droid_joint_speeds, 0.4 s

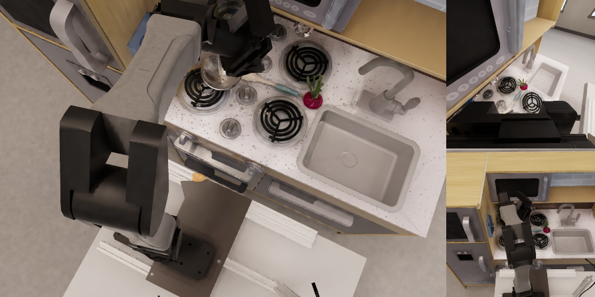R joints 12 98 71 -37 49 53, 389 -25 194, 45 -68 -58, -82 -57 5, 30. Camera 70 -100 813, 21 10 -97, 42 -91 0

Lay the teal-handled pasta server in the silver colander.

[0.00, 0.30, -0.14, -0.05, 0.24, 0.66, 0.60]
